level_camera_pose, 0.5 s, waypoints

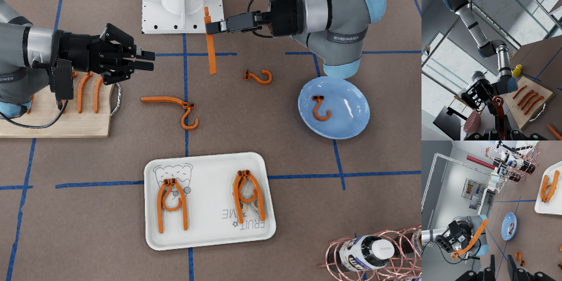R -99 567 437, 97 23 7, -21 94 -27, 24. L 35 519 489, -98 19 -8, 10 77 63, 10. Camera 814, 5 91 42, 100 -6 0
R475642359597523507479594473024 L509630372402519492510577563010

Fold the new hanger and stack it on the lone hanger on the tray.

R468679370578562508477540411024 L548658366443582492508515598000
